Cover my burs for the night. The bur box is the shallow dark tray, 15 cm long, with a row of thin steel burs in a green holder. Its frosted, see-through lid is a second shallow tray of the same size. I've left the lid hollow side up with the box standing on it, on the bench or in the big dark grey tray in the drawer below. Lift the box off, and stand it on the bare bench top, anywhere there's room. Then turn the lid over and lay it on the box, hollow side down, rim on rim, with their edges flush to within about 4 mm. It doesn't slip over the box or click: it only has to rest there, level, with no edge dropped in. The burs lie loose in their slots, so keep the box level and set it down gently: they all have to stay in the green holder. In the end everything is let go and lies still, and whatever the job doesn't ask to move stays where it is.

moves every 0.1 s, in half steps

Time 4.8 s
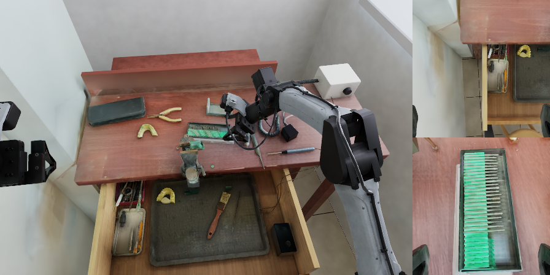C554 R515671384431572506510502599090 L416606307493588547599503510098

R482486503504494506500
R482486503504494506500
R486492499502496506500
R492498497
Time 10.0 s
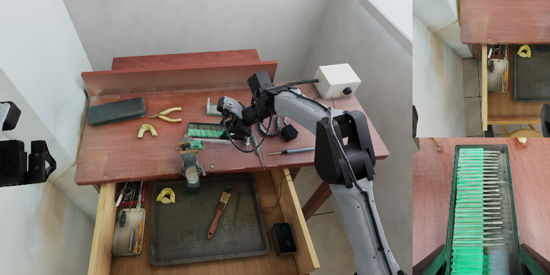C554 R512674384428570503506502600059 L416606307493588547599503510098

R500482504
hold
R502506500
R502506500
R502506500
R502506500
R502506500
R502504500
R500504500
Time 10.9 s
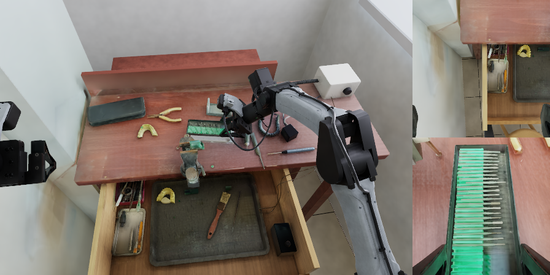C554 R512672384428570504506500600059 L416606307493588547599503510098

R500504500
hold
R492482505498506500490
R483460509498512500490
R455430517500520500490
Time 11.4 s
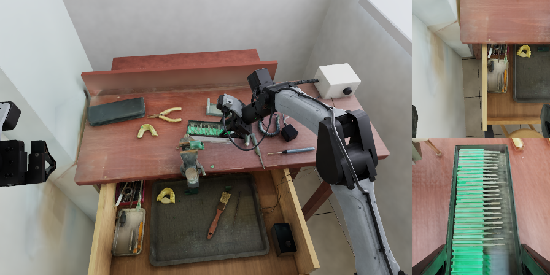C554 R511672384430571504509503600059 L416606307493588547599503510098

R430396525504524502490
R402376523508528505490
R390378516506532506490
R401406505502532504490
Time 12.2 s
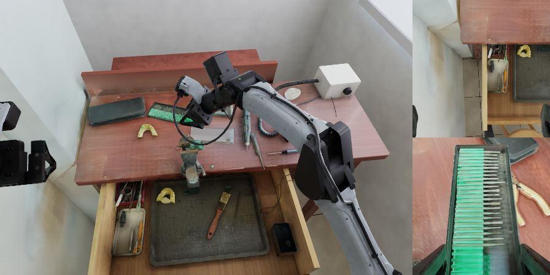C554 R482651380432571519529502596059 L416606307493588547599503510098

R420478494504528502490
R421500488502528502490
R423520486500530502490
R429534487498530500490
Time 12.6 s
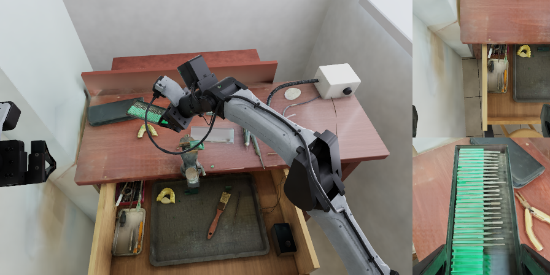C554 R468646373433569527537500593059 L416606307493588547599503510098

R433546483496530498490
R435552483498530500490
R435546485500530502490
R441554483500530500490
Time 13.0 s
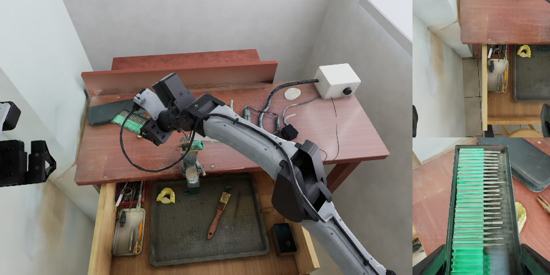C554 R456651366436570532546502589059 L416606307493588547599503510098

R445572482500530498490
R447576486502530500490
R459582491502532500490
R472592494500532498490
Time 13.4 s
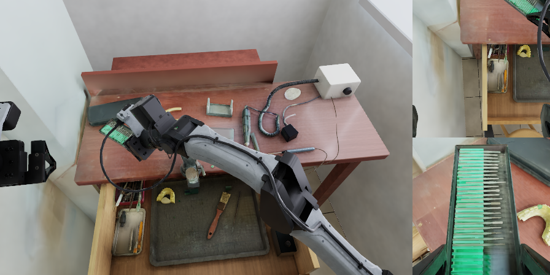C554 R446658360438568539554501584059 L416606307493588547599503510098

R484604499496530496490
R496596506496524494490
R503590510496522494490
R505578514500522496490
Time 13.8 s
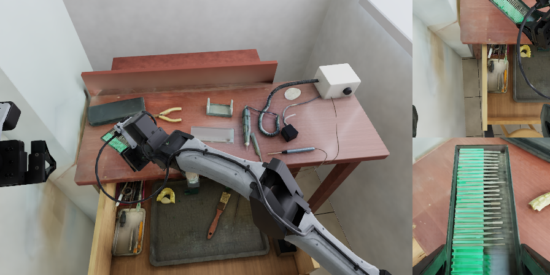C554 R444667358442569543561502579059 L416606307493588547599503510098

R505572512500520496490
R505572508500518496490
R506572506498514494490
R506570506498510494490
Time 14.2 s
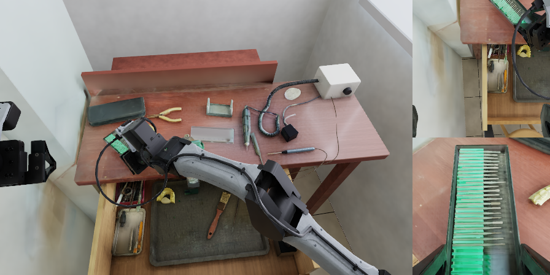C554 R444671358444569546565502576059 L416606307493588547599503510098

R505562508500508496490
R505556508500508496490
R505554508500508496490
R505554508500508496490
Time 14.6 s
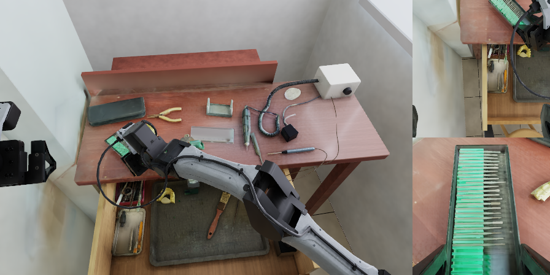C554 R444673359444569546566502575059 L416606307493588547599503510098

R505556508500506496490
R508556507500506494490
R508554507498506494490
R508550507500506494490
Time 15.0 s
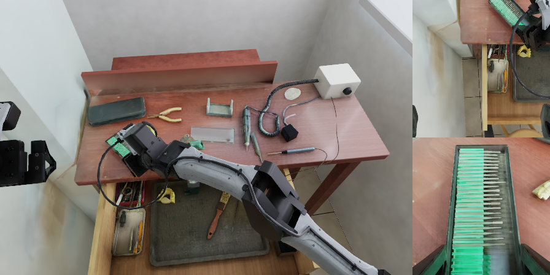C554 R444675359444569546566502575059 L416606307493588547599503510098

R506548506500506496490
R506544506500506496490
R506544506500506496490
R508540505498506496490
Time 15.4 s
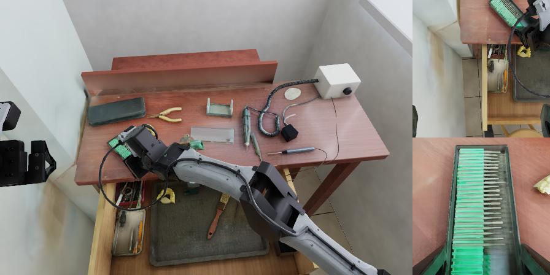C554 R444679359446570547567501575059 L416606307493588547599503510098

R504526504
R502508502
R502504502
R502504502
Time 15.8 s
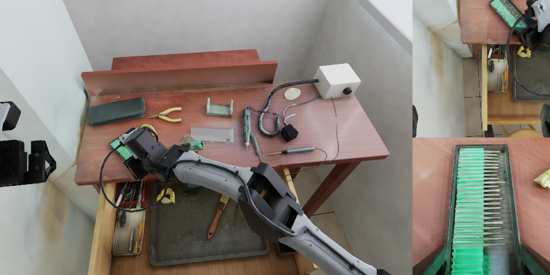C554 R444680359447570548568501574059 L416606307493588547599503510098

R502504500
R502504502
R502504500
R502504500
R502504500
R502504500
R502504500
R502504500
R502502500500500498509
R500500500
R500500500500500498514
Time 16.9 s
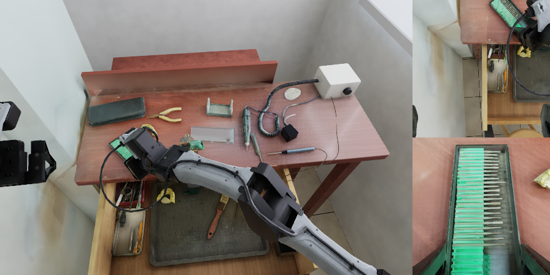C554 R445680359447570548568501573062 L416606307493588547599503510098

R500500500500500498505
R500496500500500500506
R498490502
R498482500500498502506
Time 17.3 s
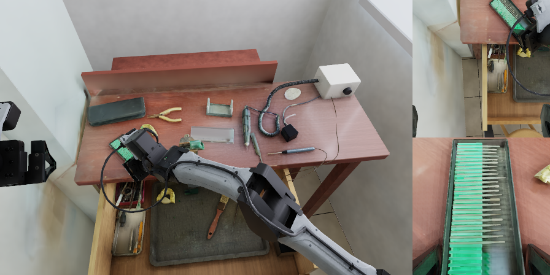C554 R445681359448570548568501573070 L416606307493588547599503510098

R498474500
R498458500502498502505
R498442500
R498412496502492500506
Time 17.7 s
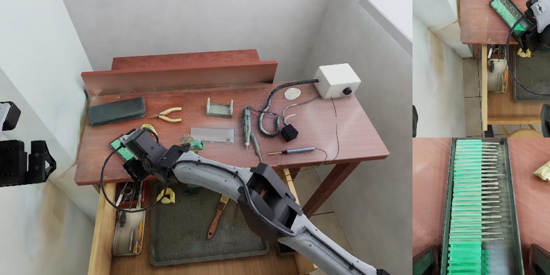C554 R446681359450573547568500573076 L416606307493588547599503510098

R496380494502484502505
R519350511504476506507
R507354517507478513505
R536336533509474513500
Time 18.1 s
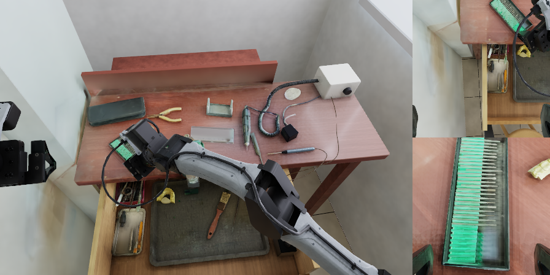C554 R449676357451577541564499577083 L416606307493588547599503510098

R528358528509480513500
R540368527507476513500
R548384524505474508500
R562394523504472506500
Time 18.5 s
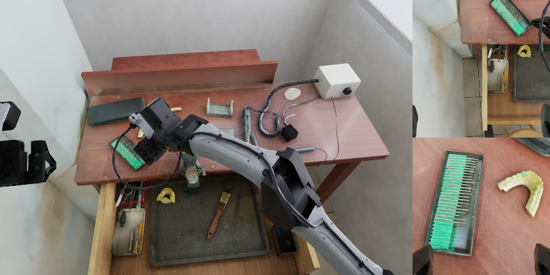C554 R457665364448577537557500582083 L416606307493588547599503510098

R549402520505476508500
R551400520507476509500
R555402516505472508500
R565402519506470506500
